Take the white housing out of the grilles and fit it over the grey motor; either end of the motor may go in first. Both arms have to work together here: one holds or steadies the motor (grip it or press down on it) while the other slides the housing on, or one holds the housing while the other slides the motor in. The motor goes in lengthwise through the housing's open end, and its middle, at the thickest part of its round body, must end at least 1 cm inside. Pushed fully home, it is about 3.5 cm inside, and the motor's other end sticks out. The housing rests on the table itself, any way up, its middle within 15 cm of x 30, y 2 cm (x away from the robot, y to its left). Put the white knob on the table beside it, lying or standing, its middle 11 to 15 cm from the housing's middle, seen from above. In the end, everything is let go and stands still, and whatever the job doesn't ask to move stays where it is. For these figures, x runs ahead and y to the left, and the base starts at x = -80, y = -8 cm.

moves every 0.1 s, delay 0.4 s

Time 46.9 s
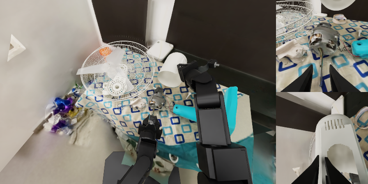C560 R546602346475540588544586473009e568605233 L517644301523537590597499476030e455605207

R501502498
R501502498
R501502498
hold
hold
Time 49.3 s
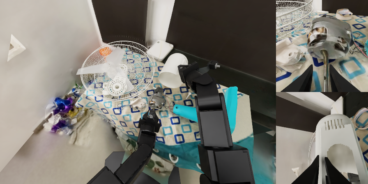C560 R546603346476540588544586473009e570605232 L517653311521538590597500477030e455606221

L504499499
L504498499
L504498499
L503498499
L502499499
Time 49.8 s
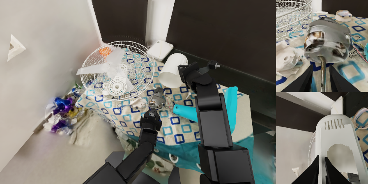C560 R546603345476540588544586473009e570605232 L519652313522537590597499477030e456606224

L502499499
L502499499
L502499499
L502499500
L502499500
L502499500
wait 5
L500500500500499501470
L499500500500499501470
L501500499500500500484
L497501500500500500492
L497501501500500500492
L497500501500500501492
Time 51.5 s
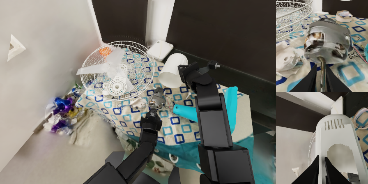C560 R546603345476540588544586473009e570605232 L520652313521537590597499477013e456606224

L497500500
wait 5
L498493499
L498486498
R500500500 L498481495
R500501500 L500476494502502499492
R499507499500500501492 L502474492503505498492
R499514498 L503472489504508497492
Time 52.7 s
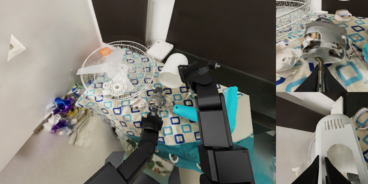C560 R546603345476540588544586473009e570605232 L520652312521539589597500477009e456606224

R499528497498501502492 L502475484503511498492e470497497
R498537496497501503492 L502477480503513498492e466496498
R500543495496502503492 L503481482503512497492
R498544494496502504492 L504482486502509497492
R496541494496501504492 L506484494502504497492
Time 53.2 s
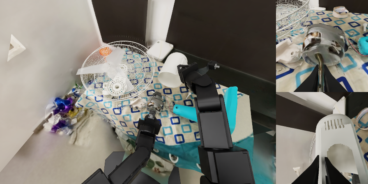C560 R545603345474537589544587477009e569605230 L517649306526544586596501470009e448606220

R496537493496501503492 L508484498503502496492
R497528495497501502492 L508485501503501496492
R497523496497501501492e502500497 L508485501503501496492
R497520497e503499499 L508486501503501496492
R495518496 L508486501503501496492
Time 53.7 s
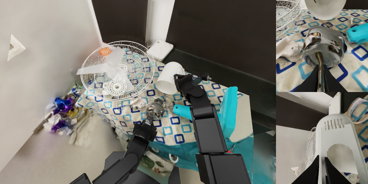C560 R545617344474536589541588476009e569605225 L515647299537545581590502457009e437604219

R499518495 L507488501502501497492
R500514496 L505490502
R500513498 L502490505
R500512498 L501491506
R500514498 L501492505
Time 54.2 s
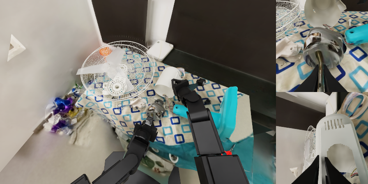C560 R544625342474537589539589475009e569605223 L516646298539544581590500457009e437604219

R500515498 L501495505
R500513498 L500496504
R500510498 L500497504
R500507498 L500497503
R500506498 L501498503
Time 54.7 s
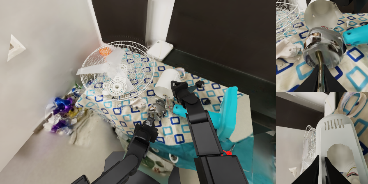C560 R544629342474537589539589475009e569605223 L517645298540543581590500456009e437604218

R500505499 L501498503
R500503499 L501498502
R500503499
R500503499
R500503499
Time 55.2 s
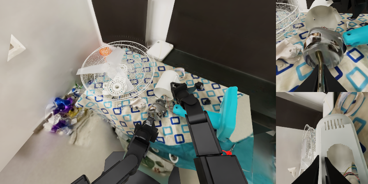C560 R544631341474538589539588474009e569605223 L517644298540542581590500456009e437604219

R500503499
R500502499
R500502499
R500502499
hold
R500502499
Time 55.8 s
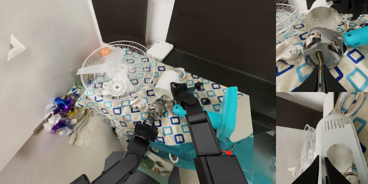C560 R544631341474538589539588474009e569605223 L517644299540542582590500456009e437604219

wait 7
L502501503502500498492
L502502505504500496492
L501505505502499496492
L498510507502499498492
L496510509503499497492
L497508508502499498492
L498507508502499498492
L500506509503499497492
L499507509502499498492
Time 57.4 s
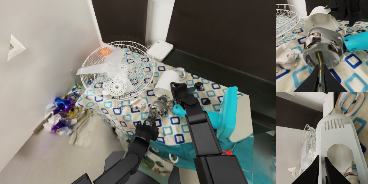C560 R544631341474538589539588474009e569605223 L519643300543533584590496456009e438604219

L499506509
L498506509
L499504509
L500503509
L501503510
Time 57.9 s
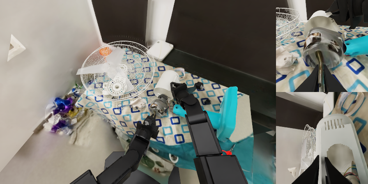C560 R544631341474538589539588474009e569605223 L520644303544526586589494456009e440605221

L500504509
L500504509
L499504510
L500504509
L500503510
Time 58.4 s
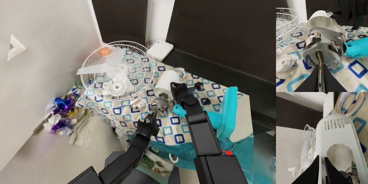C560 R544631341474538589539588474009e569605223 L521645305544526586589494456009e441605223

L501503510
L500503509
L500503509
L500503510
L500503509
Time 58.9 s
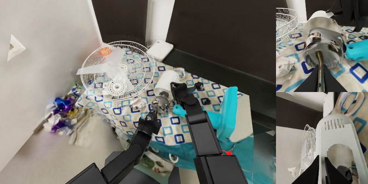C560 R544631341474538589539588474009e569605223 L522645308544526586589494456009e443605226

L500502510
L500503510
L500503510
L500503510
L500503510
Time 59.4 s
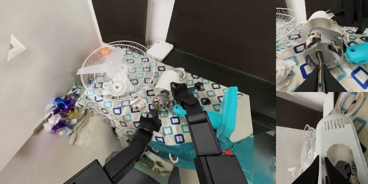C560 R544631341474538589539588474009e569605223 L524645311544527586589494456009e445605228

L500503510
L500502510
L500502511
L500502510
L501502510
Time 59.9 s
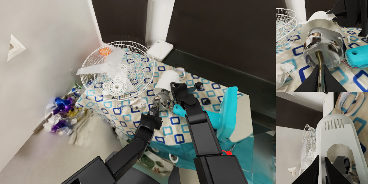C560 R544631341474538589539588474009e569605223 L525645313544527586589494456009e446605230

L501503510
L500503510
L500502510
L500502511
L500502510
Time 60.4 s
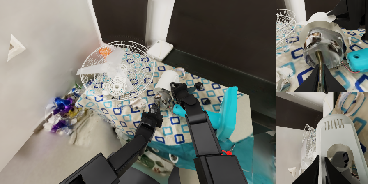C560 R544631341474538589539588474009e569605223 L526645316544527586589495456009e448605232

L501502511
L501502511
L500502510e501498513
L500501511e500498514
L502501510
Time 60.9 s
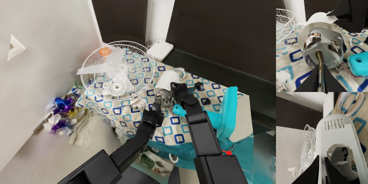C560 R544631341474538589539588474009e569605223 L528645319544527586589495456009e449605235

L502502507
L502503506
L504502508
L505501508
L505500509
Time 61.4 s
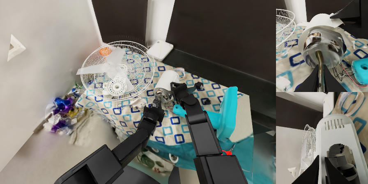C560 R544631341474538589539588474009e569605223 L528645323543527586590494457009e450605239

L504501509
L502501509
L502501509e501497514
L503501510e502496515
L503501509
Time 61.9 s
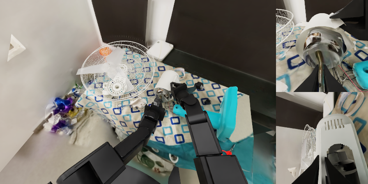C560 R544631341474538589539588474009e569605223 L530646325543527586590494456009e452604241

L502501508
L504502508
L504501508
L504500509
L503501510
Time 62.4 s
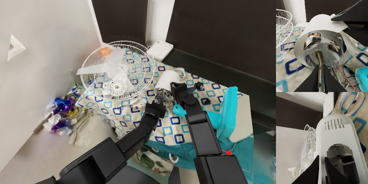C560 R544631341474538589539588474009e569605223 L531646327543527586590494457009e453604245

L502502509
L502502509
L503502509e502495515
L503502510e502495516
L502501508
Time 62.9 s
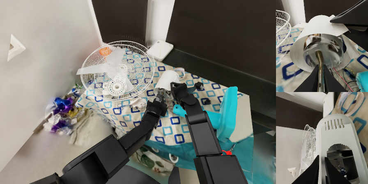C560 R544631341474538589539588474009e569605223 L533646330544527586590494456009e455603248

R498501499 L500500500500500500492
R498501499
R498501499
R498501499
R498501499 L500502500
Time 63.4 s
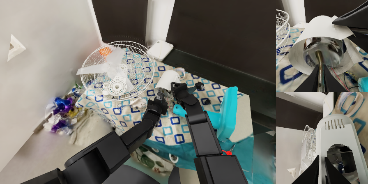C560 R544631342475537589539588474009e569605223 L534646332543527586590493457009e456602251

R498501499 L500504500
R498501499 L500507500
R498501499 L500508500
R498501499 L500510499
R498501499 L500512499
R498501499 L500511500
R498501499 L499511499497500501492e501498506
R498501499 L499511498497500501492
R498501499 L498510498498501503492
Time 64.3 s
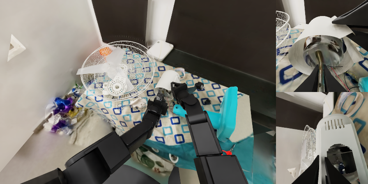C560 R544631342475537589539588474009e569605223 L534646332543524587590493457009e456602251

R498501499 L498511498498501503492
R498501499 L497510498498501503492
R498501499 L497510497498501502492
R497501499 L497510497
R497501499 L497510497498501502522
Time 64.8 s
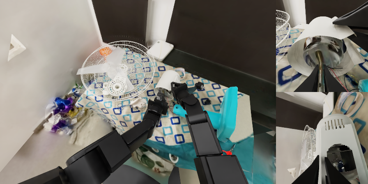C560 R546636343475538589539588474009e570610224 L536651334543524587590492458009e458606254

R497501499 L497510497498500502522
R496501499 L496511497498500502518
R497501499 L491512499498499502500
R496501499 L491510499498499502500
R496501499 L491510500498498502500
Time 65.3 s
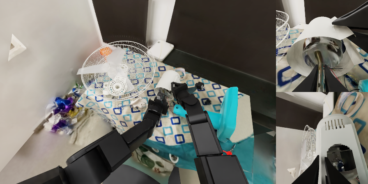C560 R546636343475538589539588474009e570610224 L537651334545524586589492456020e458606254

R497501499 L491510500498498502500
R496501499 L486504487498499502500
R497501499 L482496475
R497501499 L479489466
R497501499 L478494460
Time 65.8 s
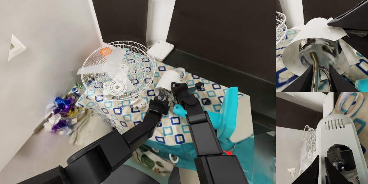C560 R546636343475538589539588474009e570610224 L538651333546524586589492455029e458606253

R497501499500499501518 L478488464
R497501499500499501518 L479483466
R497500499500500501514 L485489477
R499496501 L484489477
R499496501e504499501 L480485475
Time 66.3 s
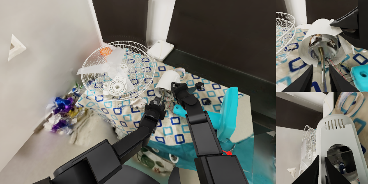C560 R546636343475538589539588474010e570610224 L531646324544525586590493457029e449608246

R499496501e505499501 L480488476
R502493493 L480488476
R505489485 L479482476
R506488484 L480484477
R506484486 L479485476
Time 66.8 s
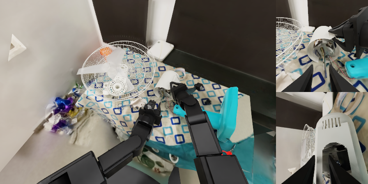C560 R545637343475538589538588473025e571610224 L523637316544524587590492457029e439608238

R507474491504500500500 L478482475
R506468496506500500500 L480484477
R507464495506500500500 L488495484
R506459493505500500500 L496501490
R505449495506501500500 L497505491
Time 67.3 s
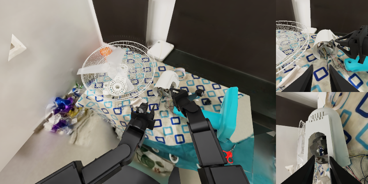C560 R546639334474543586539587469026e572609217 L515628309544525587590493457029e429606232

R504447500507500500500 L497506491
R503449503508500500500 L497505493
R504463504507501499500 L497503497
R503469503506500499500 L498501499
R502472501504500500500
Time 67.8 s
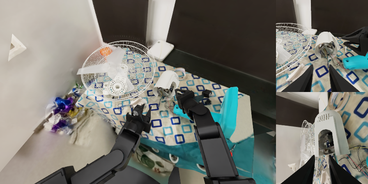C560 R548629328474544586538586468026e574608211 L511624305544524586590492456029e424605229

R502469502505500499500e497500501
R502469503506500499500
R502472503506501501500
R500474503506501501500
R500475503505501501500
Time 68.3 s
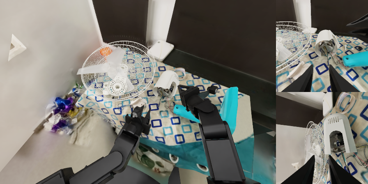C560 R549620327473543586539587469026e574608211 L511625304544525586590493456029e424605228

R499476502505500501500
R499475503505500500500
R500478503505501500500
R499480505506500500500
R498482505505500501500
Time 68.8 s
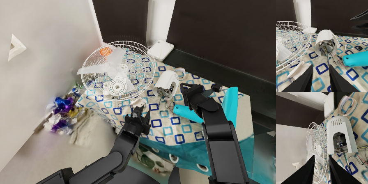C560 R550616326474542587539587469026e574608211 L511625304544525586590493456029e424605228

R499484504505500501500
R499483505505500501500
R499484504504500500500
R499486504504500500500
R499490503
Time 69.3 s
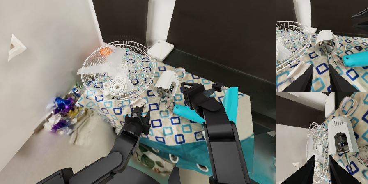C560 R550614326474542587540587470026e574608211 L511625304544525586590493456029e424605228

R499495502
R500496502
R499497502
R500497502
R499497502
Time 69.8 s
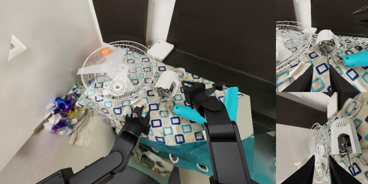C560 R550611326474540588540587472026e574608211 L511625304544525586590493456029e424605228

R500498502
R500498501
hold
hold
hold
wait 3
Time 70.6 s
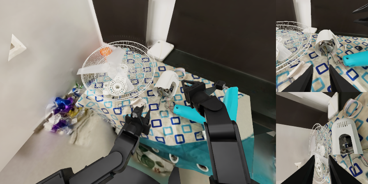C560 R550611326474539588540588473026e574608211 L511625304544525586590493456029e424605228

hold
hold
hold
hold
hold
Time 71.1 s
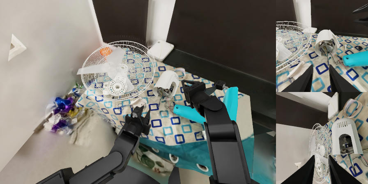C560 R550611326474539588540588473026e574608211 L511625304544525586590493456029e424605228

hold
hold
